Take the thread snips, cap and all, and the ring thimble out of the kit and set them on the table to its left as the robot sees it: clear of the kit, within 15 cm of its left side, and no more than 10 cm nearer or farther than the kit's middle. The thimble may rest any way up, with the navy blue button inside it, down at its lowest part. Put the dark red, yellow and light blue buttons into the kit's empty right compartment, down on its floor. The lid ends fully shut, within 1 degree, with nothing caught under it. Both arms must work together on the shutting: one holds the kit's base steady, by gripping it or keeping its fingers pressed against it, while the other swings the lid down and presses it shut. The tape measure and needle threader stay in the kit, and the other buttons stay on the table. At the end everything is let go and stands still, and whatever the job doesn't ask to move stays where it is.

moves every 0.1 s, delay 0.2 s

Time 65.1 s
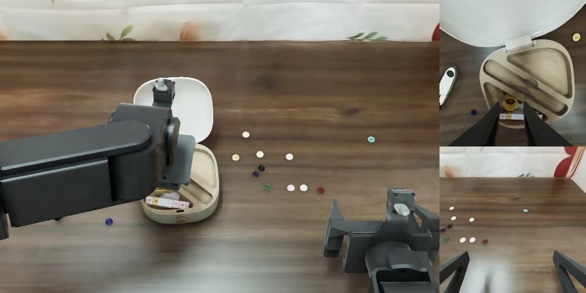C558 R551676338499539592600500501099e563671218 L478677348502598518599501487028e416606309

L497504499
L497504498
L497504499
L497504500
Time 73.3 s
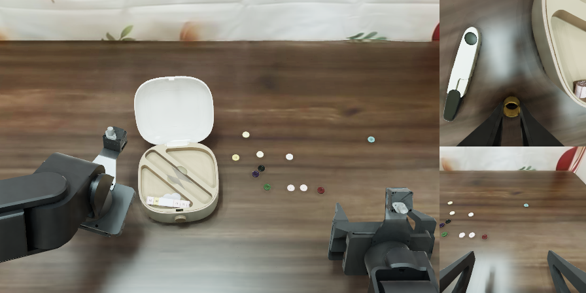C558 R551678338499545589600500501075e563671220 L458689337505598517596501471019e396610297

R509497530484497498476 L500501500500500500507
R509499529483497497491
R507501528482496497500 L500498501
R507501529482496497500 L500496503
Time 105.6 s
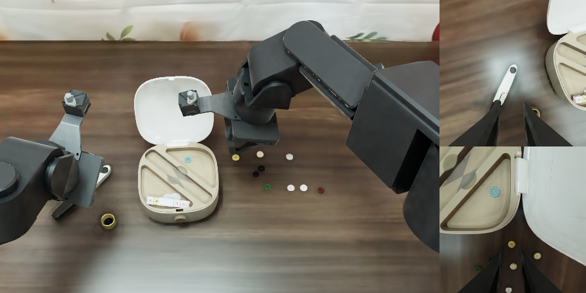C558 R504682365475597499492499600024e558604314 L451675347511590541597500474027e386607291

R500508499
R501508499
R501508499
R501506500
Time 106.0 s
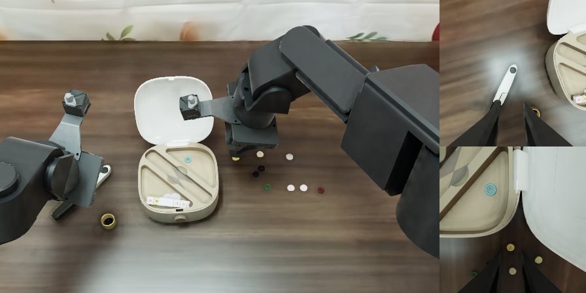C558 R504685365475597499492499600024e556605314 L451675347511590541597500474027e386607291

R500502500
hold
hold
hold
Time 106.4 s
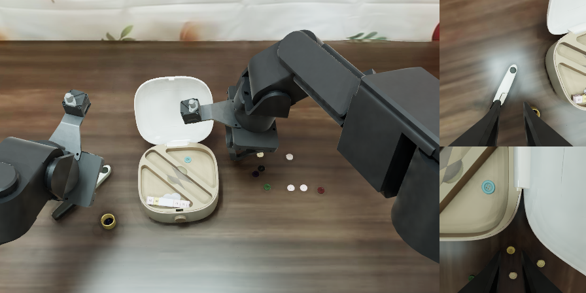C558 R505687365475597499492499600024e555606314 L451675347511590541597500474027e386607291

R500502500
R500504500
R501507499
R500508499
R500507499
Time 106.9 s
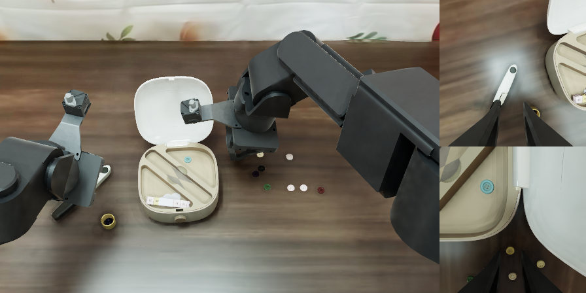C558 R505688365474597499492499600024e555606314 L451675347511590541597500474027e386607291

R500506500
R501505500
R502505500
R502505499
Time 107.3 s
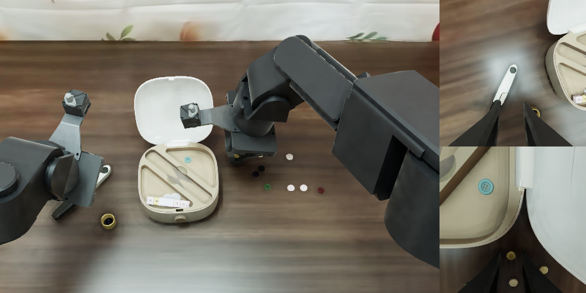C558 R504690365474597499492499600024e554606314 L451675347511590541597500474027e386607291

R501505499
R500505497
R501505498
R500505497499500500483
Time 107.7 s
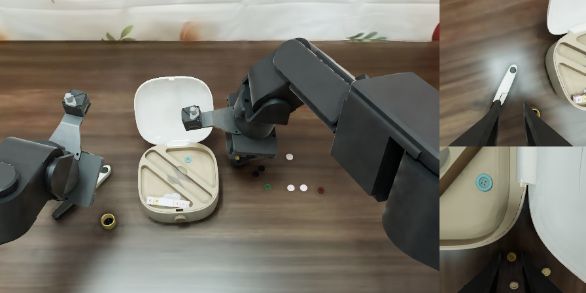C558 R505691365474597499492499600024e553607314 L451675347511590541597500474027e386607291

R501505497499500499482
R501505498500500499490
R501505497
R501505496
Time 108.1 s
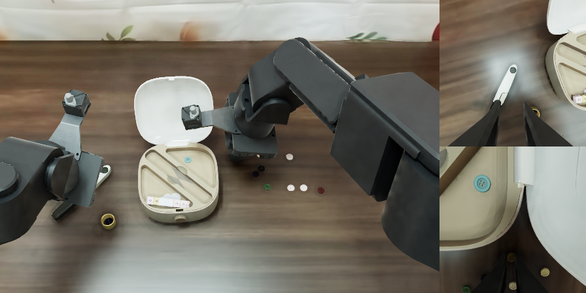C558 R504691365474597499492499600009e553607314 L451675347511590541597500474027e386607291

R502505497
R502505497
R502505497
R502505497
R502505497
R502505497
R502505497
R502505497
R501505497
R502505497
R501505497
R501505497
R501505497
R501505497
R501504497
R501503498
R500502499
R500501499
R500499501
R499498502
R500496503
R500494504
R501491505
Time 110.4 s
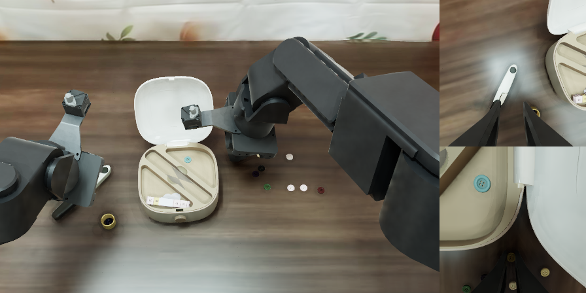C558 R504691365474597498492500600009e552607314 L451675347511590541597500474027e386607291

R502488505
R502480505
R500472506
R496455504502501503500
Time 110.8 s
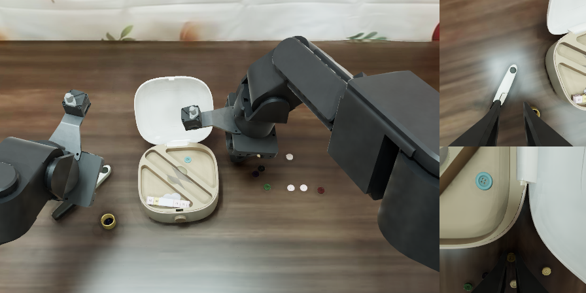C558 R505691364477597497492501600009e553606314 L451675347511590541597500474027e386607291

R496441504503504503500
R492449501504509505500
R487463498505514507500
R486479492504516507500
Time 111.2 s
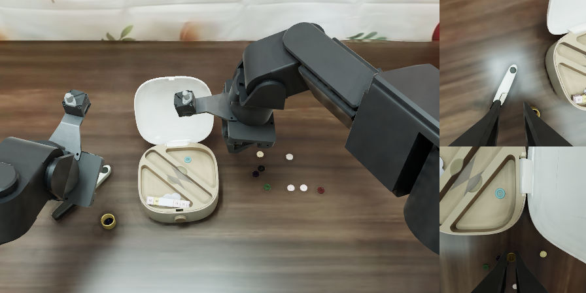C558 R504679363478597498498502600009e560605313 L451675347511590541597500474027e386607291

R488491487502516507500e525524486
R489493487501516507500e520526485
R489490491502517507500
R492488494503517506500
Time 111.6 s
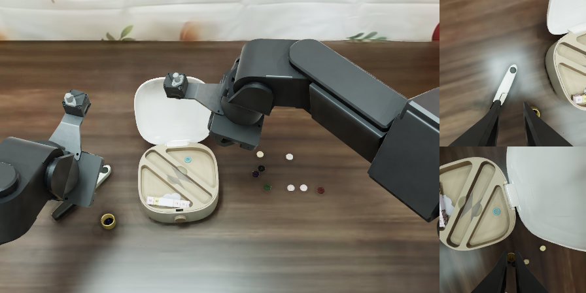C558 R499674361473596508524499597009e570611309 L451675347511590541597500474027e386607291

R493489493503517506500
R493491492503518506500
R493491492503517505500
R493490492503517505500
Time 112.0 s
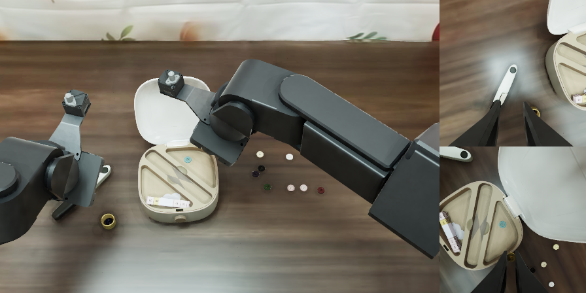C558 R495674358471594517549499587009e573619305 L451675347511590541597500474027e386607291

R491489494503518506500
R491495495502510505500
R492499497502502504500
R495500501502500502500
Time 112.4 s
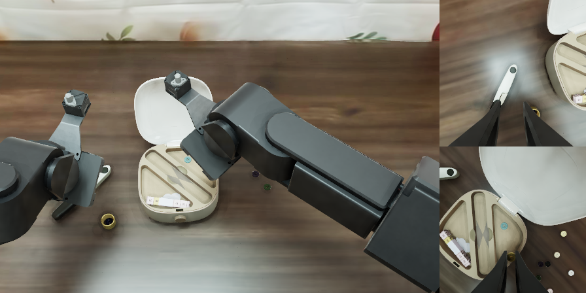C558 R494675355473593527570499572009e573627301 L451675347511590541597500474027e386607291

R498500502501501501500
R498501502
R498499503
R500500503
